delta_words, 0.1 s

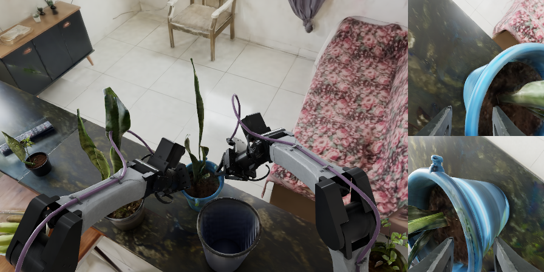R 39 767 526, -62 78 11, 79 61 9, 33. L -91 770 503, 21 84 50, 94 -32 14, 35. Camera 894, -2 75 66, 100 2 0

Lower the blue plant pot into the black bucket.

R down 5 near 4 tipnear 1 open 1 L right 1 down 4 near 5 tipnear 1 close 1
